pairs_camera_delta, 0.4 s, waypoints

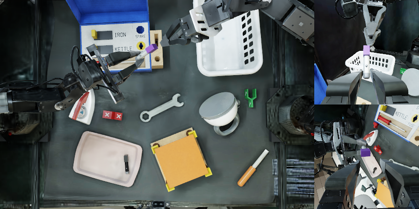R 28 -148 564, -79 20 58, 53 -27 80, 37. L -47 -117 609, 87 -47 12, 47 88 -1, 11. Camera 857, -1 -4 -100

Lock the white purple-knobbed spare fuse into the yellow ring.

R: position x=-8 y=-1 z=-8 rotation rx=+0.2 ry=-1.5 rz=+0.4 grip=-1 | L: position x=-7 y=-1 z=+1 rotation rx=-1.0 ry=+1.8 rz=-1.6 grip=-11
